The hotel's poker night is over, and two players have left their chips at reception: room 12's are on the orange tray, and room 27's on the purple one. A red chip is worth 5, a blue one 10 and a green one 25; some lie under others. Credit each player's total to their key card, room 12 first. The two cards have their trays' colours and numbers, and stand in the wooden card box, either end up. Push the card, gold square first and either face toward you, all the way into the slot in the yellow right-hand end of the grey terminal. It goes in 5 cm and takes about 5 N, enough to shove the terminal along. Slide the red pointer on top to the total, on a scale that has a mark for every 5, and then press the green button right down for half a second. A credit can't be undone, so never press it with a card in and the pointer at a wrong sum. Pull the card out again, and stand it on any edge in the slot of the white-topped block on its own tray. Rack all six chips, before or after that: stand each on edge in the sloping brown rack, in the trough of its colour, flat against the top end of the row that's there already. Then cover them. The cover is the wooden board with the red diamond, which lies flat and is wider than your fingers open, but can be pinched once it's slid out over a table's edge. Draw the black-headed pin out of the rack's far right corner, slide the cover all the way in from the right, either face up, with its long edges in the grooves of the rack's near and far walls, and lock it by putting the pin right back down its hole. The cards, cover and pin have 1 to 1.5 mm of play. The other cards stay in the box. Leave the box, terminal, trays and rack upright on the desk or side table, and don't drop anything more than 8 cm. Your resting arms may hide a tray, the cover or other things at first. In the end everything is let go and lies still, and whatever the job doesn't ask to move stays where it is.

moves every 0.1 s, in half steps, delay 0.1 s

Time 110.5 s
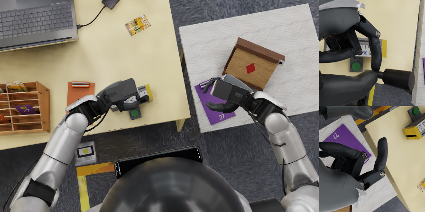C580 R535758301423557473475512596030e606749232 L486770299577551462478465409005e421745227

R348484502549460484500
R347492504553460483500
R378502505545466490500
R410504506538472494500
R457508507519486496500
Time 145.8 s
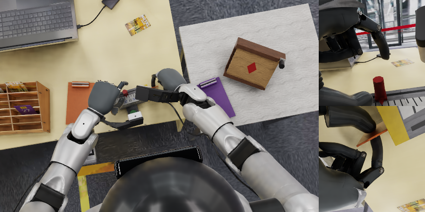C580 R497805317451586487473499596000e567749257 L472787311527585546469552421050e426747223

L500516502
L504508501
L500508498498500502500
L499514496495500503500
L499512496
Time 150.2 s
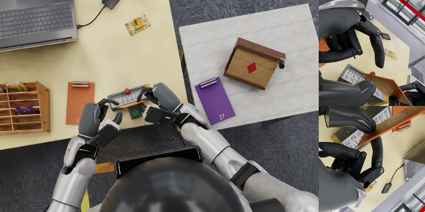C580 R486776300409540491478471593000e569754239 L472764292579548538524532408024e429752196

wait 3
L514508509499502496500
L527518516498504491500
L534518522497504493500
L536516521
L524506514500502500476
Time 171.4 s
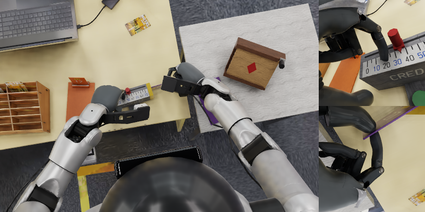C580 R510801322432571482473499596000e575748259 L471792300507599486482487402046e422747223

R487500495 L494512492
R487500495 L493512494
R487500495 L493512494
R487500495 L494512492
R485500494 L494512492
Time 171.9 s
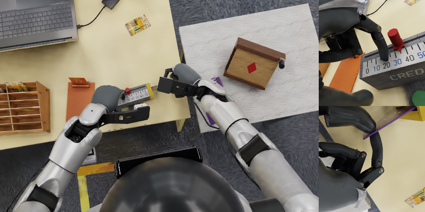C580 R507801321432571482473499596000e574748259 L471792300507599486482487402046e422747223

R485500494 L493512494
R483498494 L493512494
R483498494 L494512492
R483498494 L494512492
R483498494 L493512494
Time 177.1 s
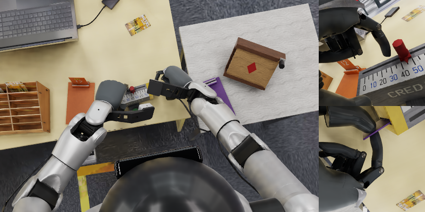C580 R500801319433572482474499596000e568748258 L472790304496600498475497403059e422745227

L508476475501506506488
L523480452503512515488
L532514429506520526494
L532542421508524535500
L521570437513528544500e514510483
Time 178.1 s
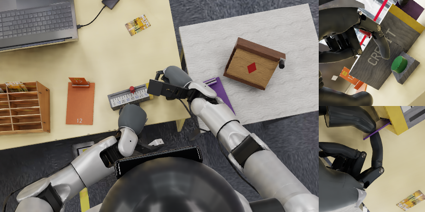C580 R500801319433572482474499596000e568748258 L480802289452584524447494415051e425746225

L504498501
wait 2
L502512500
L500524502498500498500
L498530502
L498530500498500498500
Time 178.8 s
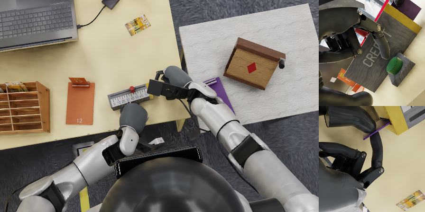C580 R500801319433572482474499596000e568748258 L480805291452584525447495415051e426746227

L497524495
L494520488496500501500
L495516487493500503500
L495516487493500503500
L495516487493500503500
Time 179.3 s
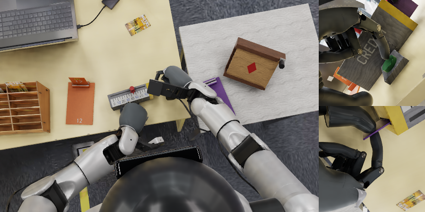C580 R500801319433572482474499596000e568748258 L480807291453585525447496415051e427746227

L495514487494500501500
L495514487494500501500
L495516487493500503500
L495516487493500503500
L495516487
L495514487
L495514487
L495516487
L495516487
L496500489496500501500
L498486491
L494456501489488483500
L489432512481474467500
L479412501474466451500
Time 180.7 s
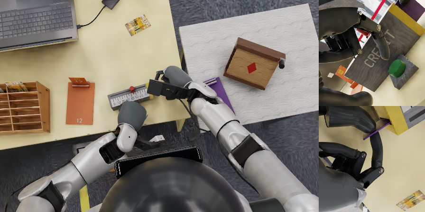C580 R500801319433572482474499596000e568748258 L479800292459589517452495412050e425746226

L477404484468466441500
L462450514470464444500
L455498551470460450500
L469534544480474471500
L492544525494490488500
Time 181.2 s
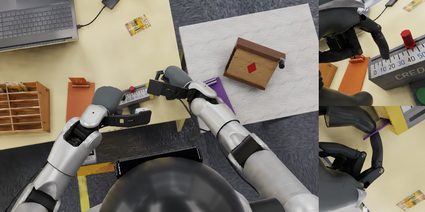C580 R500801319433572482474499596000e568748258 L471787298503599487479487403050e421747222

L500534508
L500516502
L499512496498500502500
L498514491
L498514491
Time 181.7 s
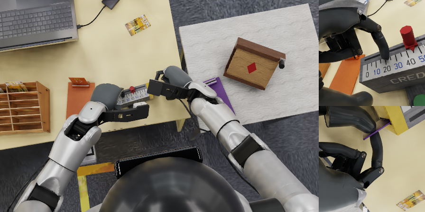C580 R500801319433572482474499596000e569748258 L470792301507599486482488402050e423747224

L496514489
L496514489495500503500
L496514489495500503500
L498514489
L496514489
L496514489
L496514489
R521500507 L496514489
R542500514 L496514489
R557502521 L496514491
R560502524 L494514490
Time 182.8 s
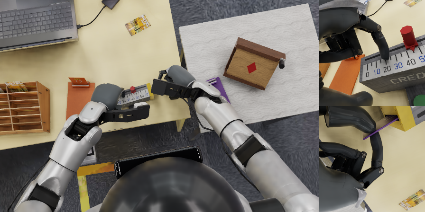C580 R504801319432571481472499596000e571748259 L471792301507599486482488402050e423747224

R562502524 L494514490
R562502524 L494514490
R536500514 L494514490
R515502507 L494514490
R503502503 L494514490
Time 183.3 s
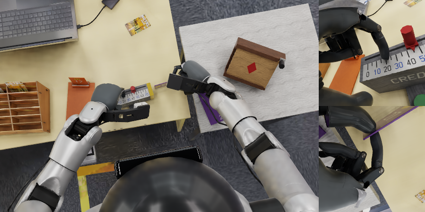C580 R515801324432572482473498596000e578748260 L471792301507599486482488402050e423747224

R503502503 L494514490
L494514490
L494514490
L494514490
L494514490
R516494502500494492500 L496496491
R530486505500488484500 L495480493
R551474512502480466500 L498466498500500498500
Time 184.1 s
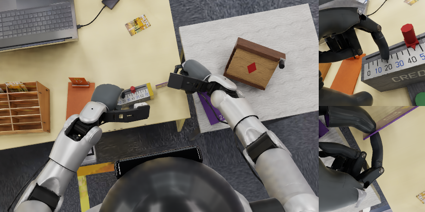C580 R517801324436574480471500596000e580747261 L470791300505599485482486403050e423747224

R562466516503474451500 L500460502
R558456524510474447500 L498478500
R548458523513476443500 L498494500
R536460521517482444500
R532462520521484445500
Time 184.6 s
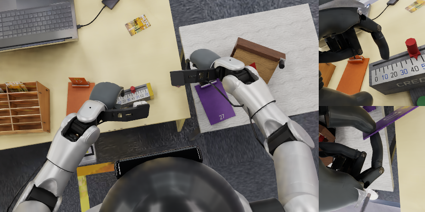C580 R530793328479595475455513589000e592741267 L471785300506599485481487403050e422747224

R528468511525488446500
R527472508527490447500
R525482498530494447500 Le510504494
R524488493534496448500 Le512504494
R525500479533498452500 L507502495
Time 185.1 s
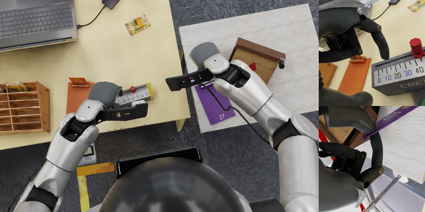C580 R539786331529596499456514589000e594738270 L470785301506599485482487403050e422747223

R529510470535502455500e488538454 L502500498
R524516467529502463500e486542445
R515520462519502478500
R509512479511502488500
R500508490
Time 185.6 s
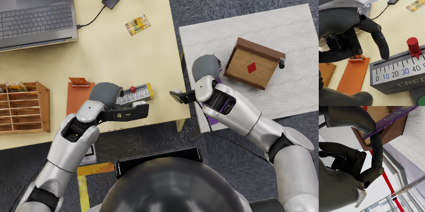C580 R545787326558579521461504592000e593744262 L470785300506599485482486403050e423747223

hold
hold
hold
R502506498
R502510498501498496500
R500510498
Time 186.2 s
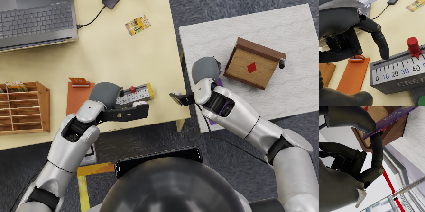C580 R546789325559578522461504592000e592745261 L470785300506599485482486403050e423747223

R498510500e486514480
R498512502e483516478
R497516493
R499512496
R498512500
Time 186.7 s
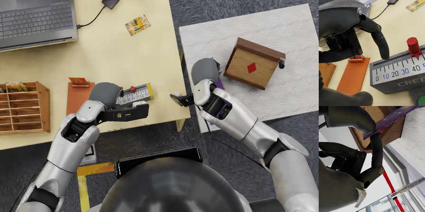C580 R546791325560577522461504592000e590747258 L470785300506599485482486403050e423747223

R498514498
R498516498
R497516497e490506490
R497516497e490506490
R497516497
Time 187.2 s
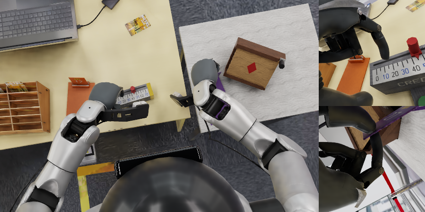C580 R546794325560577522461504592000e589748257 L470785300506599485482486403050e423747223

R500510498
R498504498
R500500500
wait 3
R500500500500500500524 L490476479
R500500500500500500524 L480450461498498498500
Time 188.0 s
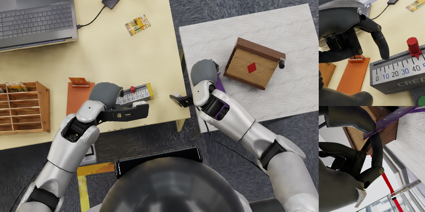C580 R546795325559577522461504592003e588748257 L470784300506599485482486403050e423747222

R500500500500500500516 L469444446
L469446438500500502500
R491488496 L481472459
R481476494 L493496484e510506482
R477454468 L497504497e517506489
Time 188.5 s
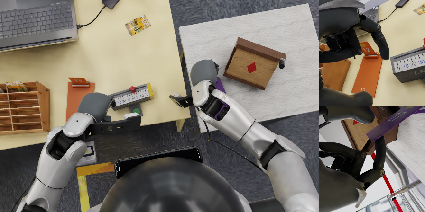C580 R545794325560577522461504592019e588748256 L465773289506599485482486403050e419749214

R478440444 L507500497
R493448433
R508458436
R513478462
R505494487e500506482
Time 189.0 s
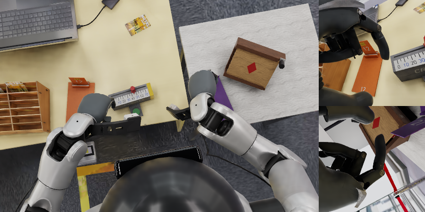C580 R543782312560577522461504592019e590751250 L465773289507599485482486403050e421750212

hold
hold
hold
hold
hold
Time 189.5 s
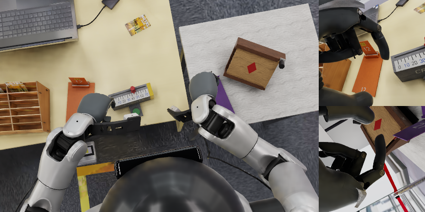C580 R543782311559577522461504592019e590751248 L465773289507599485482486403050e421750213

hold
hold
hold
hold
hold
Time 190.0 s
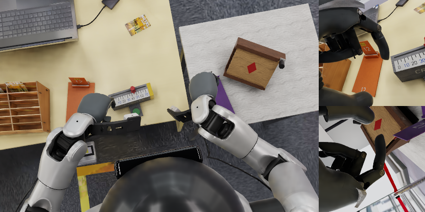C580 R543782311560577522461504592019e590751248 L465773289507599485482486403050e421750213

hold
hold
hold
hold
hold
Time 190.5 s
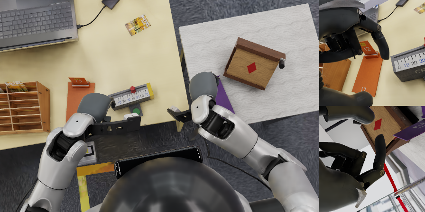C580 R543782311560577522461504592019e590751248 L465773289507599485482486403050e421750213

done
